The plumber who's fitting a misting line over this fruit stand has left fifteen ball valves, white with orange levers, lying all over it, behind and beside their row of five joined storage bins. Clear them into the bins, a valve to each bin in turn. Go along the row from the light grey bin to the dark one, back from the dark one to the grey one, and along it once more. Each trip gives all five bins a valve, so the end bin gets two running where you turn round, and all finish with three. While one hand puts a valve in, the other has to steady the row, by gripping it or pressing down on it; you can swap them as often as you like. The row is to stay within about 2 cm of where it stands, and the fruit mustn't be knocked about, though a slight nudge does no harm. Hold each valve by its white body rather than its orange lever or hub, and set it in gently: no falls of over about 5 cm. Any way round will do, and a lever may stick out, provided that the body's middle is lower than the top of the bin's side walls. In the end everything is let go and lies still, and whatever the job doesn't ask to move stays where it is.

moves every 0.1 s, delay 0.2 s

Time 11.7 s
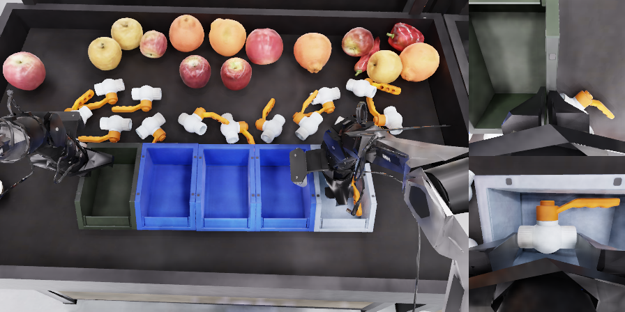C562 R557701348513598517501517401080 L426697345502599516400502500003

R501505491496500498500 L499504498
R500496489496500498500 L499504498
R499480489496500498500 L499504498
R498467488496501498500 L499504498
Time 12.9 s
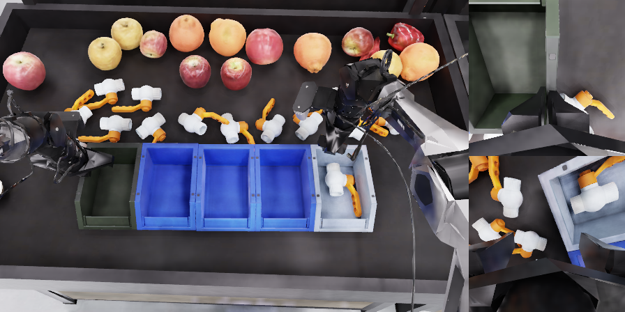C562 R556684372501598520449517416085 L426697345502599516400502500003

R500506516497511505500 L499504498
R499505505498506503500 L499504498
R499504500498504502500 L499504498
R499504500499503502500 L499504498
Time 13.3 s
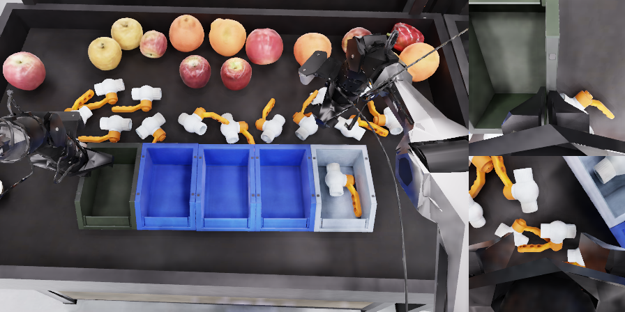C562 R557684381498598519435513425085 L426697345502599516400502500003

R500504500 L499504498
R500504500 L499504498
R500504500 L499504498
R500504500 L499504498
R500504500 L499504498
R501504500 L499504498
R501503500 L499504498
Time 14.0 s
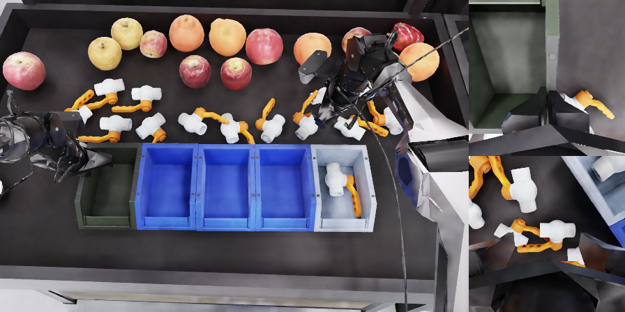C562 R557685381497598518433512426085 L426697345502599516400502500003

L499504498
L499504498
L499504498
R493509503499499499500 L499504498
R487517505499498498500 L499504498
R478531509500498498500 L499504498
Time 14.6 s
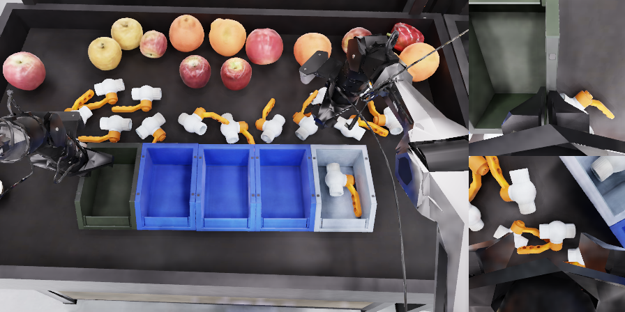C562 R557686381497598518432511427085 L426697345502599516400502500003

R470540511500497498500 L499504498
R475539512501497498500 L499504498
R484534511502498498500 L499504498
R492522509502499499500 L499504498
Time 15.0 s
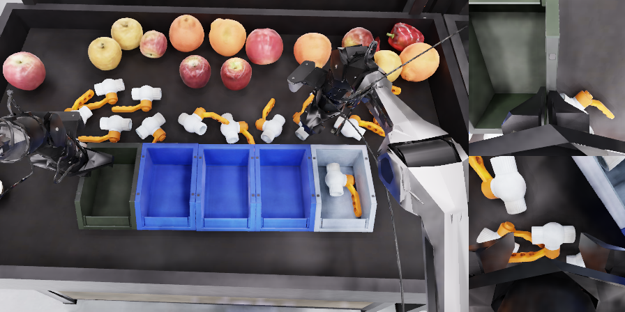C562 R550699383497599515433510426085 L426697345502599516400502500003

R497513510503499499500 L499504498
R498503508503499499469 L499504498
R498497506503499499469 L499504498
R499494505503499499483 L499504498
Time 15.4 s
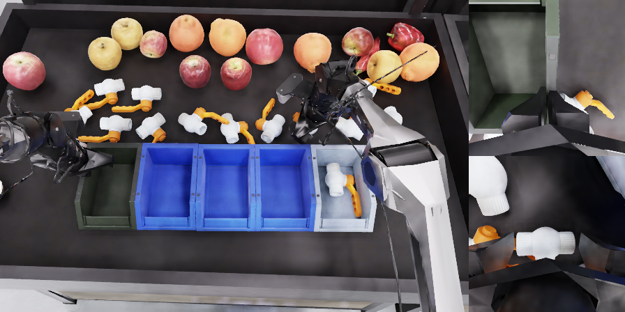C562 R548707384498599515433510426072 L426697345502599516400502500003

R499495505503499499484 L499504498
R500480506503499499484 L499504498
R501464506504499499484 L499504498
R500446501503499499490 L499504498
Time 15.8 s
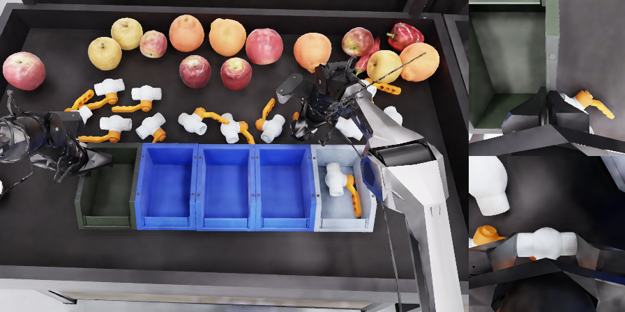C562 R548707385498599515433510426072 L426697345502599516400502500003

R498431498504499500490 L499504498
R497435497508499500490 L499504498
R495445498511498501490 L499504498
R496467499509498501490 L499504498
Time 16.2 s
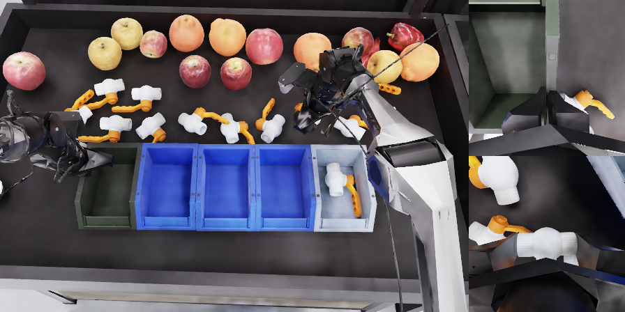C562 R548692384497598518433512427072 L426697345502599516400502500003

R496482502507499500490 L499504498
R496488504505499500490 L499504498
R496489504504499500490 L499504498
R496488505504498500490 L499504498
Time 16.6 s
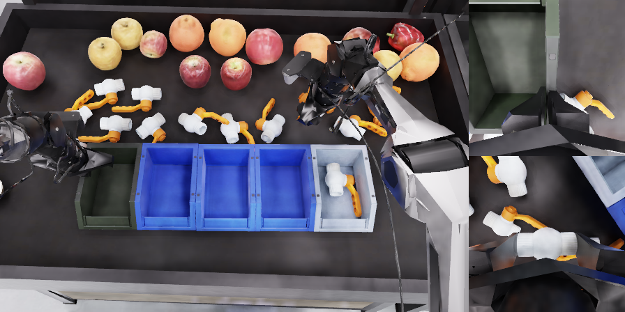C562 R549687383497597522432514428072 L426697345502599516400502500003

R496488505504498499490 L499504498
R496488505504498499490 L499504498
R496488505504498500490 L499504498
R496488505504498500490 L499504498
R496488505504498500490 L499504498
R496488505504498500490 L499504498
R496488505504498500490 L499504498
R495488505504498500490 L499504498
R495488505504498500490 L499504498
R495488505504498500490 L499504498
R496488505504498500490 L499504498
R496488505504498500490 L499504498
R496489504503499500490 L499504498
R496490504503499500490 L499504498
R496490504503499500490 L498504498
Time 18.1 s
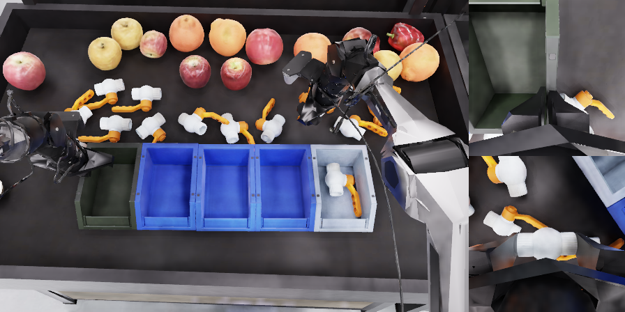C562 R549686383497597523432515428072 L426697345502599516400502500003

R496490504503498499490 L499504498
R497490504503498499490 L499504498
R497490504503498500490 L499504498
R497491504503499500490 L499504498
R498491504503499500490 L499504498
R494489494502496499490 L499504498
R491488485500493497490 L499504498
R485486462495483494490 L499504498
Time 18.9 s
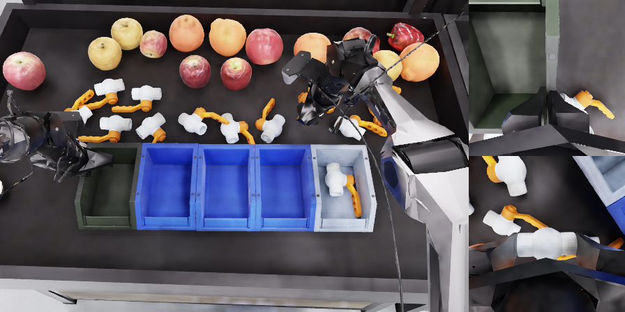C562 R549686382497597523433515427072 L426697345502599516400502500003

R480486443490474491490 L499504498
R478486426486463489490 L499504498
R478487419483456489490 L499504498
R479493418482455491490 L499504498
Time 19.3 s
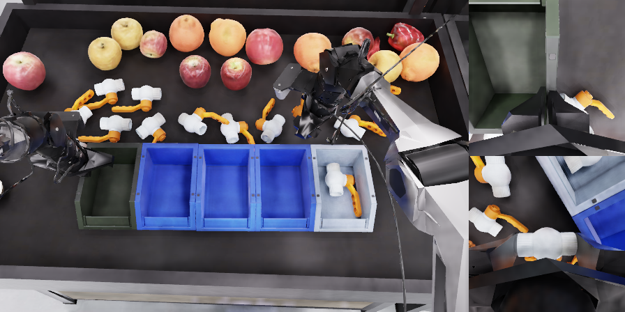C562 R542682367499599514452511413072 L426697345502599516400502500003

R481500420482457493490 L499504498
R487518439482465495490 L499504498
R493534457483472495490 L499504498
R498547474485482496490 L499504498
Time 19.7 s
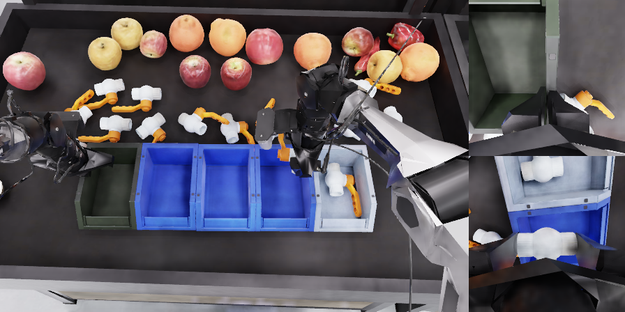C562 R534680344502600499498499400072 L426697345502599516400502500003

R503558482486489495490 L499504498
R503554487490494496490 L499504498
R503546489492497497490 L499504498
R503533489494498498490 L499504498
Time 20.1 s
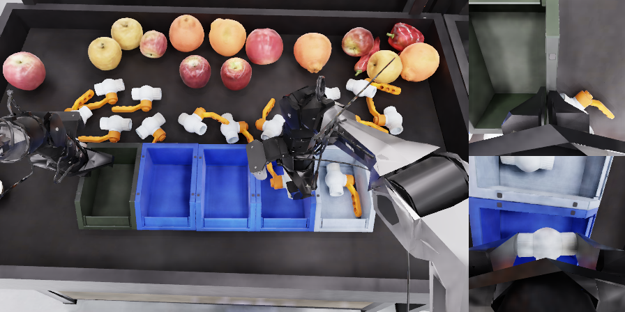C562 R533695340506599489512489401072 L426697345502599516400502500003

R503525489494498498490 L499504498
R504518487494498497514 L499504498
R505514486494498497510 L499504498
R505511486494498497506 L499504498
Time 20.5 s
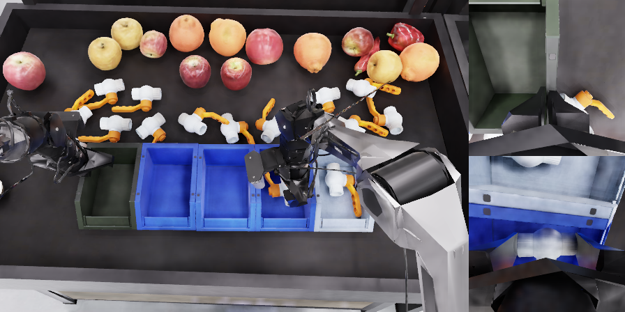C562 R533702340505599489513489401074 L426697345502599516400502500003

R505510486494498497500 L499504498
R505499487494498497500 L499504498
R504488489494498497500 L499504498
R509469499497501497500 L499504498
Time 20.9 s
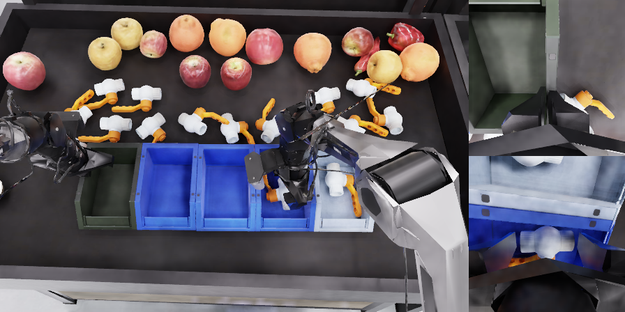C562 R533702340505599490513489401081 L426697345502599516400502500003

R513452510500503498500 L499504498
R521447529507516499505 L499504498
R529449544512528500505 L499504498
R535462557515541502500 L499504498
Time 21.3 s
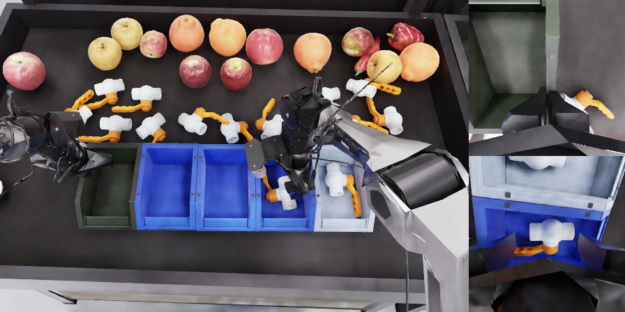C562 R533689346502600495508495400083 L426697345502599516400502500003

R537472565516548504500 L499504498
R536483568517551508500 L499504498
R534492570517552512500 L499504498
R531504571518550516500 L499504498
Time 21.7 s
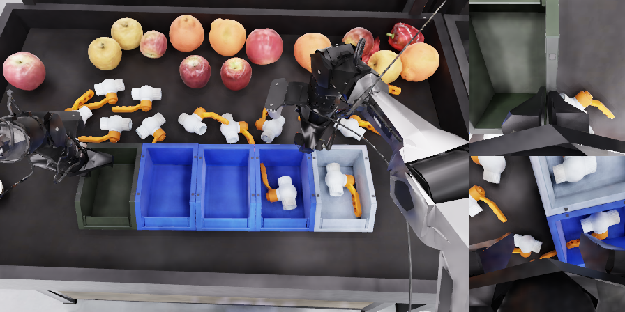C562 R544675369499599517458515410086 L426697345502599516400502500003

R530510574521549520500 L499504498
R528519573520543521500 L499504498
R526523572520538521500 L499504498
R520520556515526516500 L498504498
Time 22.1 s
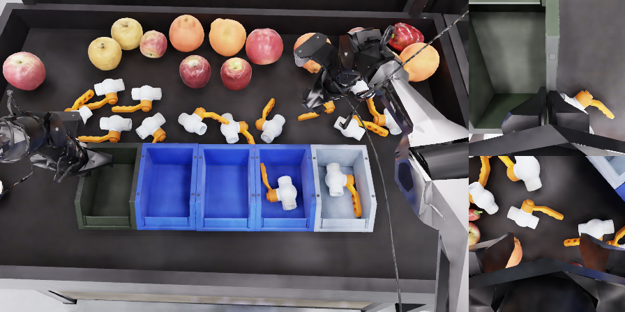C562 R555679391497593538415517451086 L426697345502599516400502500003

R514514542512517512500 L499504498
R506502526509508506500 L499504498
R502493518507504503500 L499504498
R500488513506502502500 L499504498
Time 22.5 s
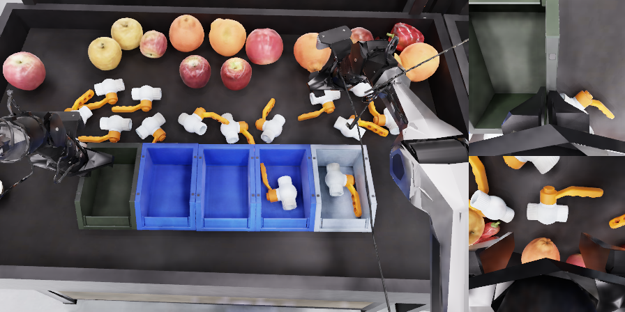C562 R561689404495588547404509474086 L426697345502599516400502500003

R500487511506501501500 L499504498
R500489509505501501500 L499504498
R500489508505501501500 L499504498
R500489508505500500500 L499504498
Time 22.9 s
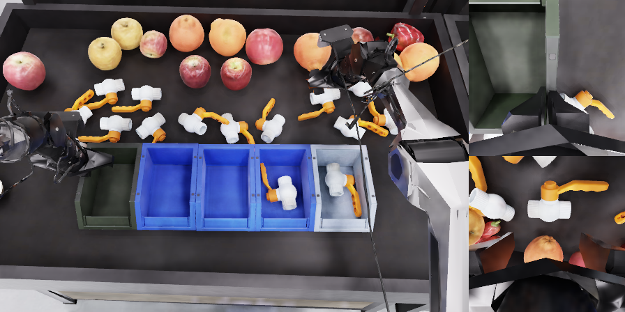C562 R561688405495588548403508475086 L426697345502599516400502500003

R500489508505500500500 L499504498
R500489508505500500500 L499504498
R500489508505500501500 L499504498
R500489508505500501500 L499504498
R500489508505500500500 L499504498
R501489508505500500500 L499504498
R501489508505500500500 L499504498
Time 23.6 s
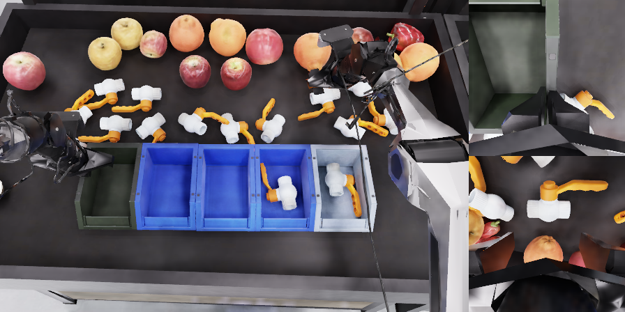C562 R561688405495588548403508476086 L426697345502599516400502500003

R500489508505500500500 L499504498
R501489508505500500500 L499504498
R501489508505500500500 L499504498
R500489508505500500500 L499504498
R500489508505500500500 L499504498
R500489508505500500500 L499504498
R500489508505500500500 L499504498
R500489508505500500500 L499504498
R500490507504500500500 L499504498
R501491506503500500500 L499504498
R501493504 L499504498
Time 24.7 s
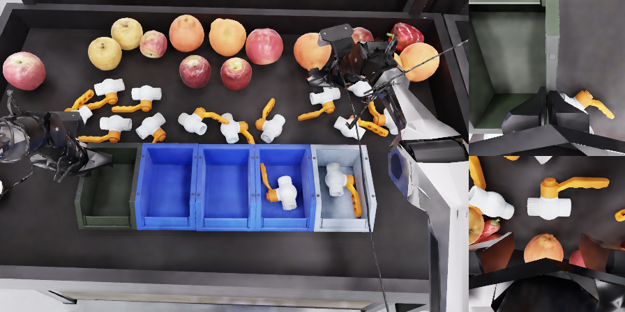C562 R561688406495587550403508476086 L426697345502599516400502500003

R501494503 L499504498
R501495503 L499504498
R501495503 L499504498
R502507501500500501500 L499504498
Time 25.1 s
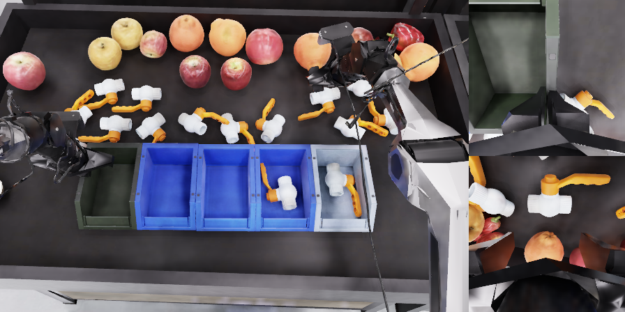C562 R560687407495586550403508476086 L426697345502599516400502500003

R504520498498500501500 L499504498
R504537500497500502500 L499504498
R504551501497500502500 L499504498
R502549505 L499504498
R500538510499500500500 L499504498
R498522512 L498504498
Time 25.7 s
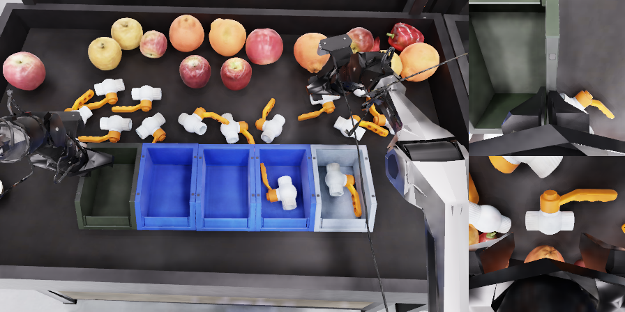C562 R562701406493588547403505476086 L426697345502599516400502500003

R498512511 L499504498
R498506505499499500469 L499504498
R499503501499499500469 L499504498
R499501498499499500482 L499504498
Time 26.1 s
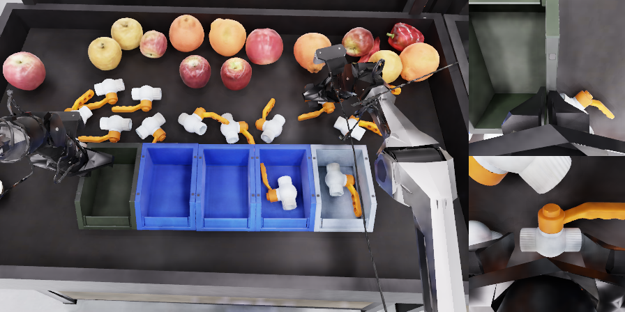C562 R561707410493587548403505476072 L426697345502599516400502500003

R499501498499500500485 L499504498
R501484501501500500485 L499504498
R502467504503500500485 L499504498
R499449500 L499504498
R496435496502499500490 L499504498
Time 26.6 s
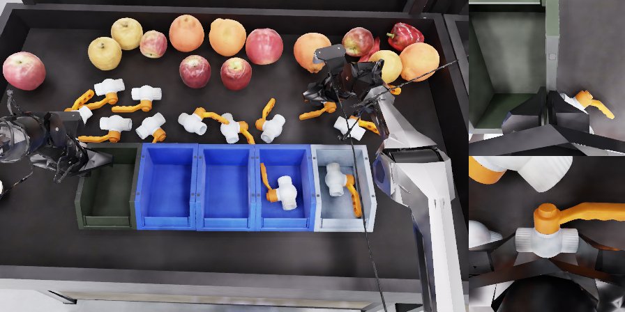C562 R561706410493587548403505476070 L426697345502599516400502500003

R494440493 L499504498
R493452491 L499504498
R494472493 L499504498
R495487495 L499504498
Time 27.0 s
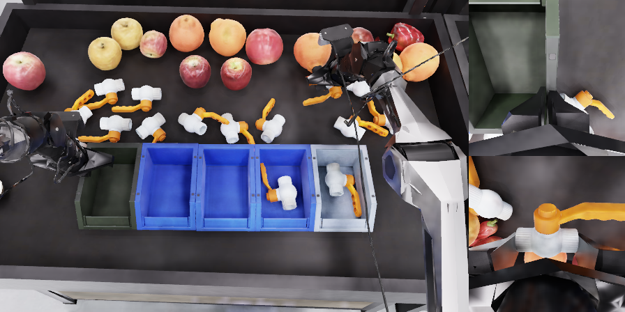C562 R561688409493586550403506477070 L426697345502599516400502500003

R496494497 L499504498
R496494498 L499504498
R497493499 L499504498
R497492500 L499504498
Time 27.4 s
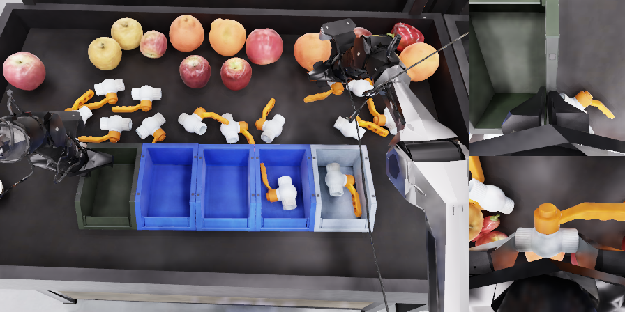C562 R561687408493587549403505477070 L426697345502599516400502500003

R497492500 L499504498
R497492500 L499504498
R497492500 L498504498
R496492500 L499504498
R497492500 L499504498
R497492500 L499504498
R497492500 L499504498
R497492500 L499504498
R497492500 L499504498
R497493500 L499504498
R497495500 L499504498
R498498500 L499504498
L499504498
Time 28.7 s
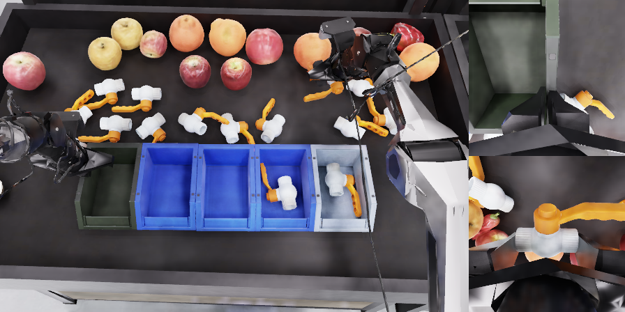C562 R560685408493586550403506476070 L426697345502599516400502500003

L499504498
L499504498
L499504498
R493499494499498499490 L499504498
R486499487499496498490 L499504498
R469500470497489494490 L499504498
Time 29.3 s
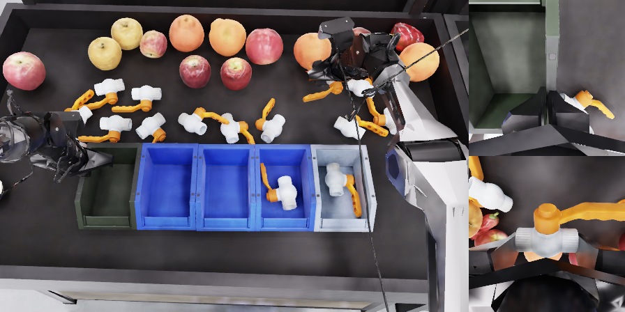C562 R560685408493587549403506476070 L426697345502599516400502500003

R455501459497483492490 L499504498
R445501449496475488490 L499504498
R441501444495469486490 L499504498
R442501442494463485490 L499504498
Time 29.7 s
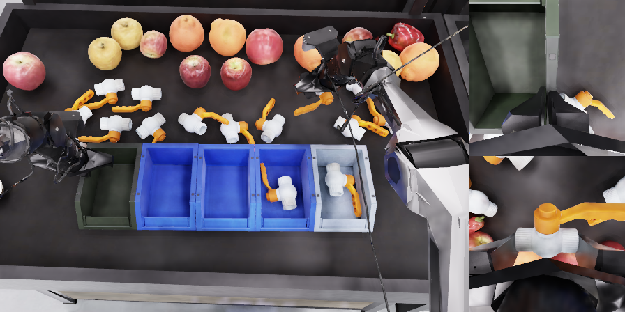C562 R547684395492590543409511461070 L426697345502599516400502500003

R443502442493460485490 L499504498
R445504439492458485490 L499504498
R446506436491458485490 L499504498
R446507435491458486490 L499504498
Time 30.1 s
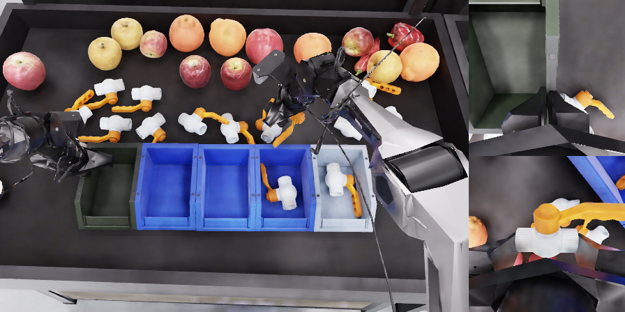C562 R526681377488593535436520426070 L426697345502599516400502500003

R447508434491459487490 L499504498
R449514435491462488490 L499504498
R451520436491465489490 L499504498
R465534450492472492490 L499504498
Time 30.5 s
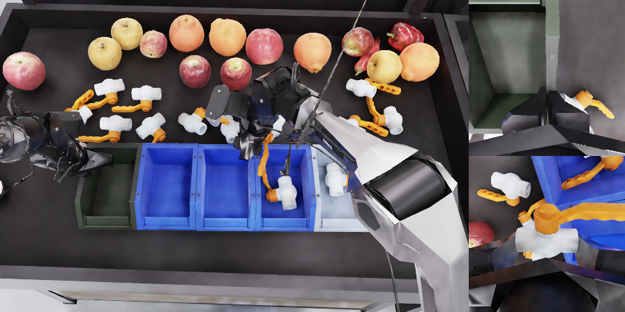C562 R505679358486596525479522405070 L426697345502599516400502500003

R478547464493478494490 L499504498
R493563480494486495490 L499504498
R503574489495492495490 L499504498
R506568492495496496490 L499504498
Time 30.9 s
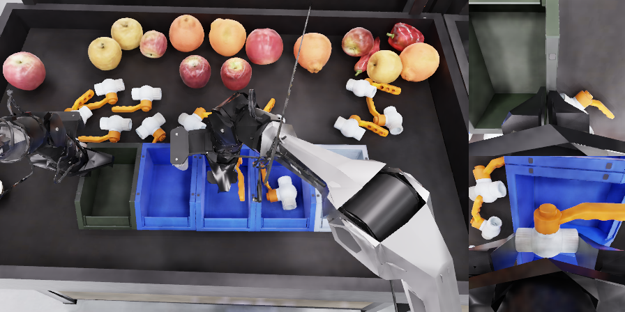C562 R493686346484597519508520402070 L426697345502599516400502500003

R507558492496498497490 L499504498
R506544492496499497490 L499504498
R506536492496500497490 L498504498
R509530490494500496514 L499504498
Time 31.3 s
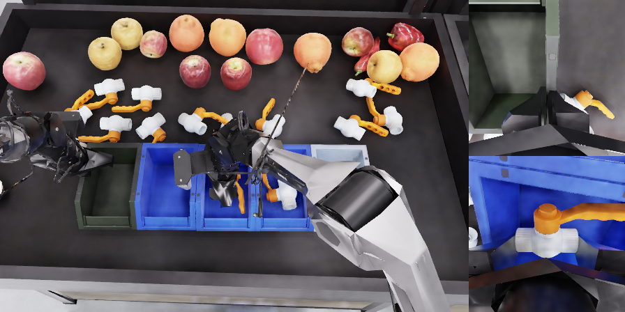C562 R493701346484597518511520403070 L426697345502599516400502500003

R511528487493500495510 L499504498
R511524487494499495506 L499504498
R510522488494499496500 L499504498
R512511486494500495500 L499504498
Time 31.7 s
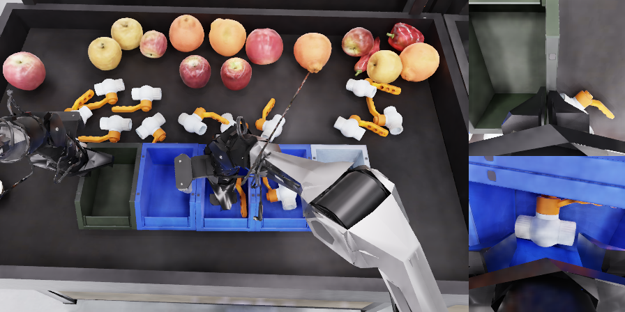C562 R493704346484597518511520403080 L426697345502599516400502500003

R515502483493500495500 L499504498
R528483482492503495500 L499504498
R540468483491506495500 L499504498
R560466486489521496460 L499504498500500501535
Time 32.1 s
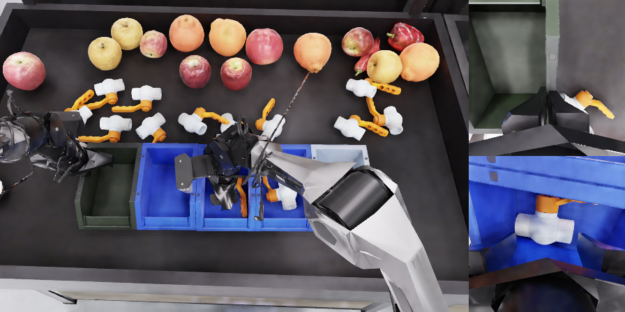C562 R494700345484597518511520403080 L426697345502599516400502500003

R574470488487534497460 L499504498500500501535
R585483488484548498472 L499503499500500501523
R590494487483556498491
R590503486483561498500 L500489499
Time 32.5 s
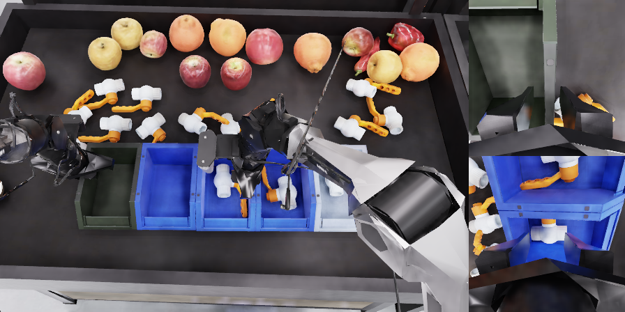C562 R513682345488598518481515403039 L426699344501599515400501502036

R589508484484563498500 L500480497
R589514484485563499500 L509468503
R590517485487562499500 L518460510
R588523485488556499500 L538467527501509496540
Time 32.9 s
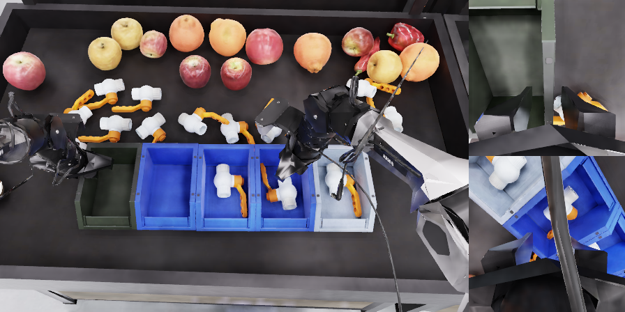C562 R540677345495599515422506438037 L426696344501599515400501502036

R585527485488549499500 L553477541503517493540
R567529485489534500500 L564488549506528490535
R550529485490522500500 L570495550507535488515
R527526485491511500500 L569496550509536487505
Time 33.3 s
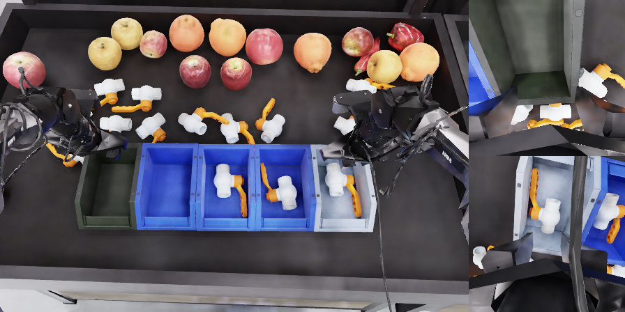C562 R568678345501599512400502492037 L439689356508598518402505518081

R512523485491505500500 L568493550511534487500
R505522484491502500500 L555489539510524490500
R504522484490501500500 L544486529508515492500
R503522484490501500500 L527483516505507495500
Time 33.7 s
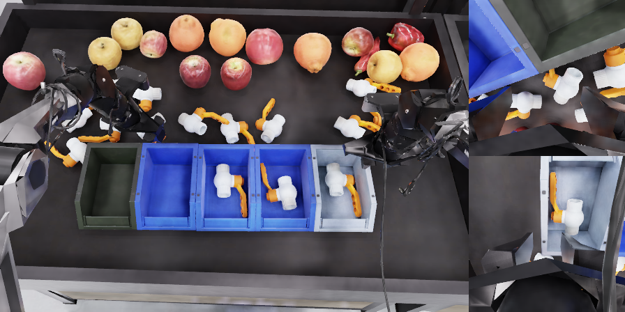C562 R573679345502599513400502500037 L459694372527594519417513554086

R503522484490501500500 L516480509503502496500
R503521485490501500500 L510479505503500496500
R503521484490501500500 L508478504503500496500
R503522484490501500500 L508479504503500496500
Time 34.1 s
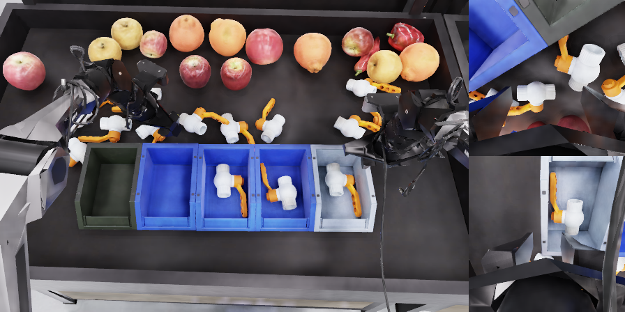C562 R573679345502599513400502500037 L464695375530594519420513559086

R503522484490501500500 L508479504503500496500
R503521484490501500500 L508479504503500496500
R503521484490501500500 L508479504502499496500
R503522484490501500500 L508479504502499496500
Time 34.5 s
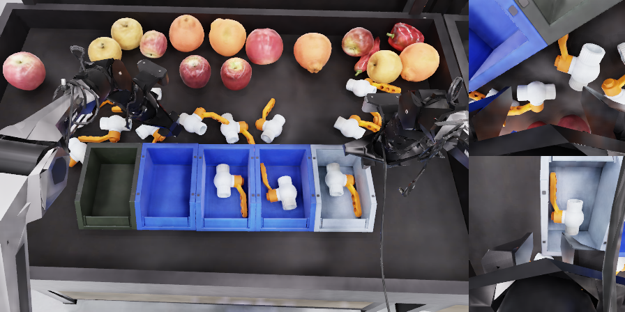C562 R573679345502599513400502500037 L464695375530594519420513559086

R503522484490501500500 L508479504502499496500
R503522484490501500500 L507478504503499496500
R503521484490501500500 L507478504503499496500
R503521484490501500500 L507478504503499496500
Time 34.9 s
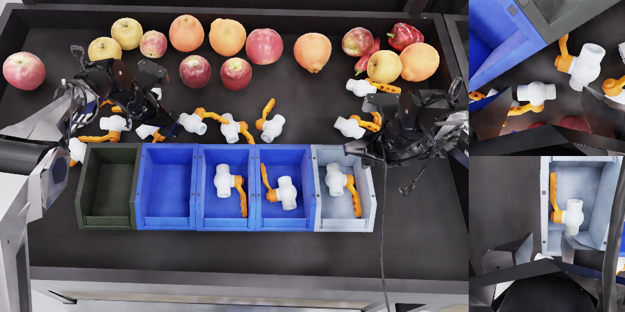C562 R573679345502599513400502500037 L464695375530594518421514559086

R503519486491501500500 L507478504503499496500
R503518486491501500500 L507478504503499496500
R503518486492501500500 L507478504503499496500
R502518486492500500500 L507478504503499496500
